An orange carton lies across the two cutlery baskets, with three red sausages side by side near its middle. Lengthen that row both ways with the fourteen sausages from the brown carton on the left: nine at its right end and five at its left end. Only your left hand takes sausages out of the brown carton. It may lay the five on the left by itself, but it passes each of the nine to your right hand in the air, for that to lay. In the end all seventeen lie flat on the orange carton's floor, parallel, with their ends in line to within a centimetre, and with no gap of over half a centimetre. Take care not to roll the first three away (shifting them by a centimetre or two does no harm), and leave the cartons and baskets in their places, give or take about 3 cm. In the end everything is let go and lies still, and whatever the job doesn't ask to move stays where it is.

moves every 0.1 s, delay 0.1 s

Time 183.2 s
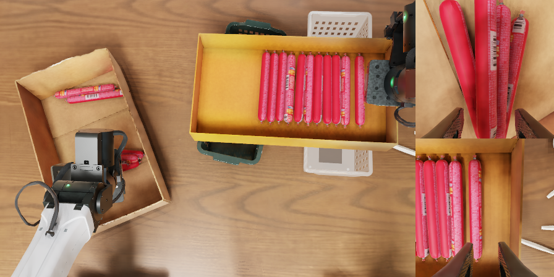C576 R560675311502594534600501492021 L429709282480592535493463593040

L504513503497499498500
L504510502498499498500
L503507501
L503503502
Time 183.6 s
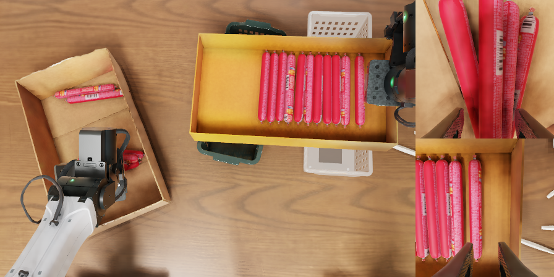C576 R560675311502594534600501492021 L429712282480592533492465593040

L503504501
L503504500
L503504500
L503503500
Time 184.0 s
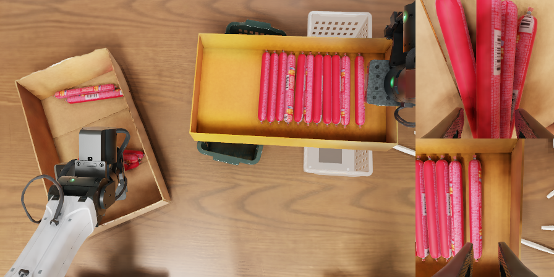C576 R560675311502594534600501492020 L429713283480592533492465593040

L503502500
L503501501
L502500501
hold
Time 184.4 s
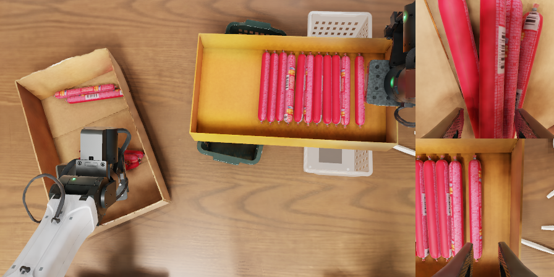C576 R560675311502594534600501492020 L430713283481593532491466594040

hold
hold
R500491500 L500499501500500500470
R500481500 L500499501500500500470
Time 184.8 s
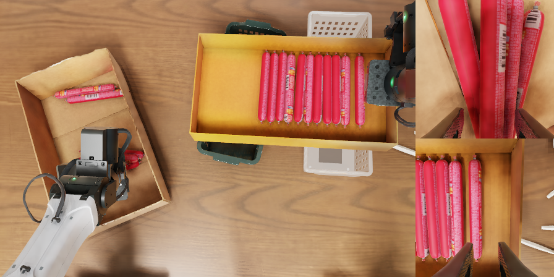C576 R560675311502594533600501492020 L430713283481593532491466594033

R498471502501500504500 L500499501500500500485
R495463509504500507500 L500499501500500500494
R489469508503499509500 L498484498503500500494
R482477506501499510500 L497470495507500500494
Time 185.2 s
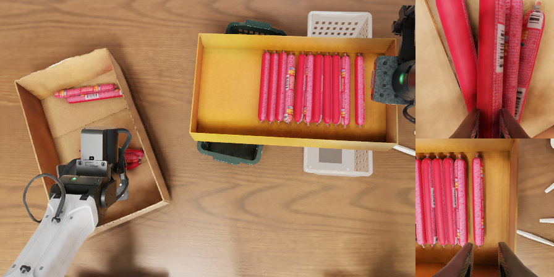C576 R560668309499595532600504492020 L430713282481593532491466594017

R483485506500499508500 L497467497509500500504
R481489506501500508500 L497461504509500500500
R479490505501500508500 L497460502505500500500
R477490504500500508500 L497451508507500500500
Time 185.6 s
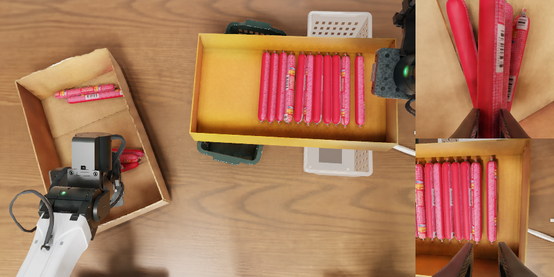C576 R557664310492594532599511492020 L430705279482592535491463593017

R480490504501499506500 L497456513509500501500
R475492504501499508500 L499457512509506500500
R471492503500499509500 L502457509507511500500
R474492503500499508500 L502463509507511500500
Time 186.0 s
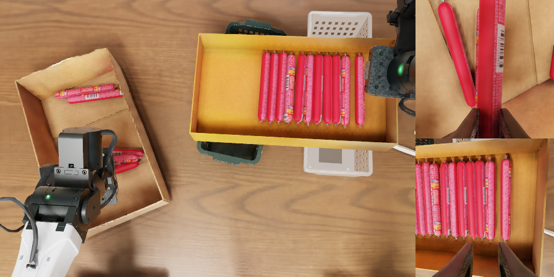C576 R552663310486594532598518492020 L431694280484591538492460591017

R472492503500499509500 L508464513509516499500
R470492503500499510500 L512468511508520499500
R465492502500499511500 L519467513509524498500
R462491503500499512500 L524466514511527498500
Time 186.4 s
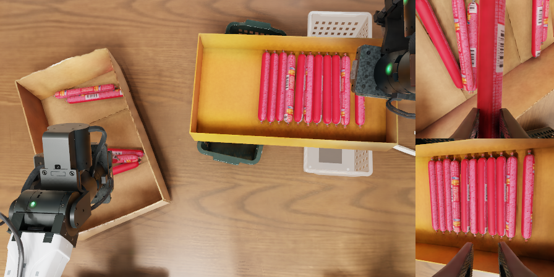C576 R545662309478593531596525492020 L434686283492589545505455589017

R462491504500499512500 L528470514511528498500
R462491504500500513500 L532472514512529498500
R462490504500500513500 L534472516513530497500
R461490503500499513500 L535472516513530497500
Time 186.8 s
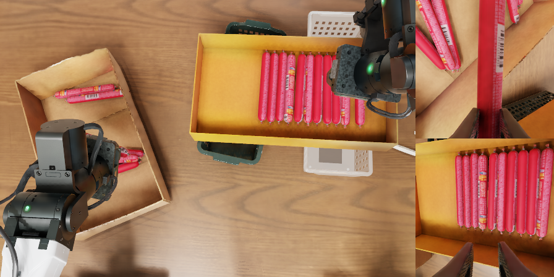C576 R536662309468590530593535492020 L442681286507585551524448582017

R461491502500499513500 L536472516513530497500
R462492502499499513500 L537474516512530497500
R462494500498499513500 L537477516512530497500
R462496499497499513500 L538478515512530496500
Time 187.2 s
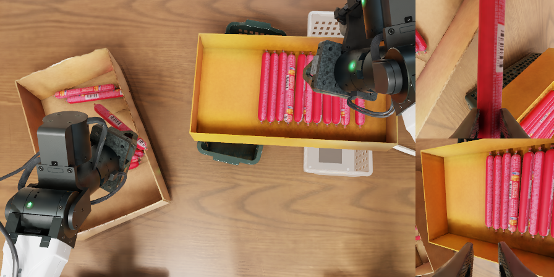C576 R526659310458585531589546493020 L452676290526580554542440568017

R462497498497499512500 L538479514512530496500
R463500496495499512500 L539479514513530496500
R463502495495499512500 L539479514513530495500
R463502495495499512500 L539480513513530495500
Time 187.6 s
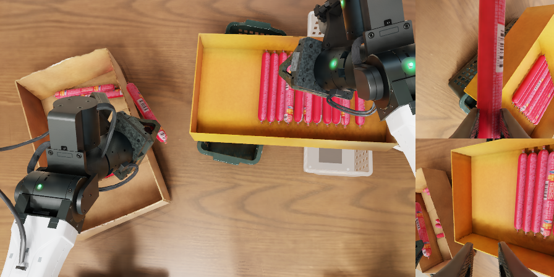C576 R516657311448579531583556495020 L463674294544574551555433550017

R463502494494499512500 L539480513513530495500
R464501495495499512500 L539480513514530494500
R466505496495499510500 L537479512514530494500
R469509496494499508500 L534480510513527494500
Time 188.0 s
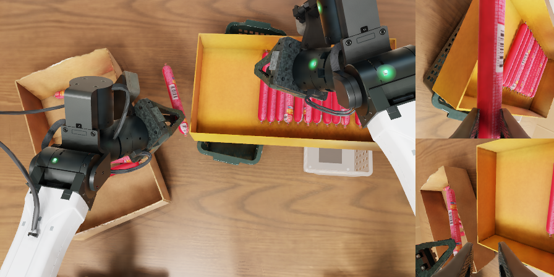C576 R506656311439573531575565495020 L474672298560568542562427529017

R474509497495499505500 L528480508512523495500
R480511498495499503500 L524481507511518496500
R484512499496499502500 L521482507510515496500
R486512500497499501500 L518483506509512496500
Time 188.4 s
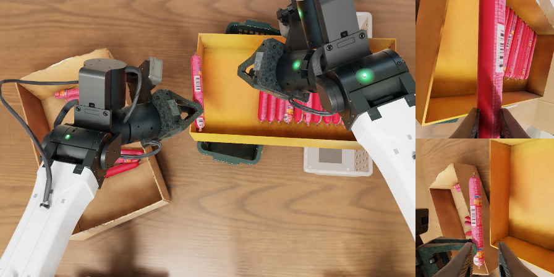C576 R500657311435570529572569493020 L482671300570563532563423513017

R487511500 L515484506508510497500
R487510499 L513484506507509497500
R488510500 L513484507507508497500
R488510500 L513486506506508497500
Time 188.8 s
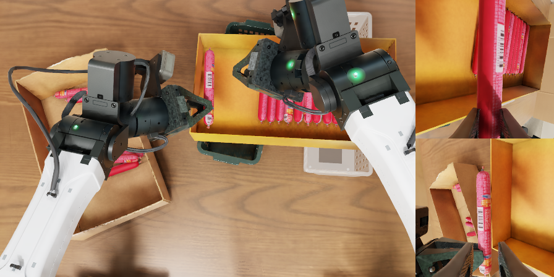C576 R498659312435570529571570493020 L485670301574561529562422506017

R489511500 L512487505506507497500
R491510499 L509486504506506497500
R492508499 L506487503506505498500
R493507499 L505486504506504498500
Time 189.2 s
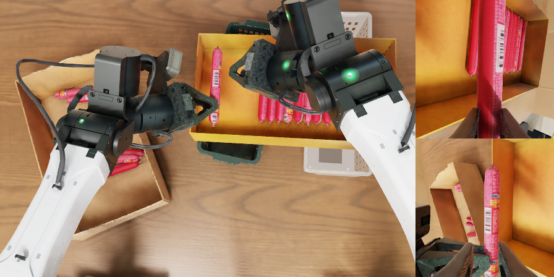C576 R497660312434570528571570492020 L488670302575560526562422503017

R493507499 L504487504506504498500
R493507499 L504487503505503498500
R495506499 L504487503505503498500
R498504500 L503489503504503498500
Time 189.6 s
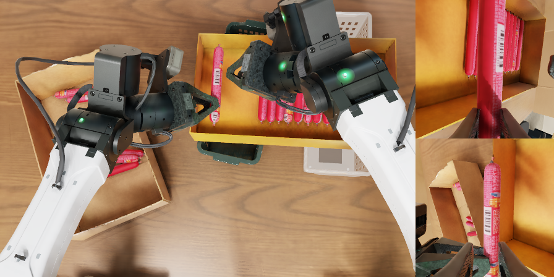C576 R496661312434570527571570492020 L488669302576560526562421501017

L502493501503502499500
L501497501
hold
hold
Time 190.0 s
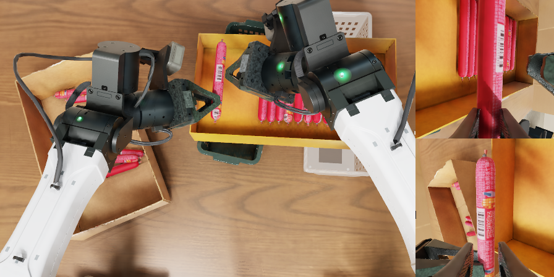C576 R496662312434570527571570492020 L489666302577558527560420497017

hold
R497503500500500500514
R495506501500500500514
R492509502500500500507
